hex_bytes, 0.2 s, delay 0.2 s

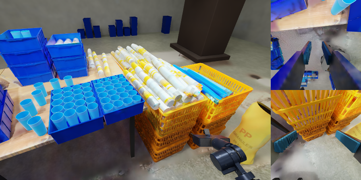R 407 708 498, -1 67 75, 100 2 0, 92. L -593 447 294, -6 100 8, 94 3 35, 25. Base. Head 0 36. Camera 652, 0 58 81, 100 0 0

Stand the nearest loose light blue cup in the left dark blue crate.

800800800800800800010800800800800800800BA38797FB7BE800800
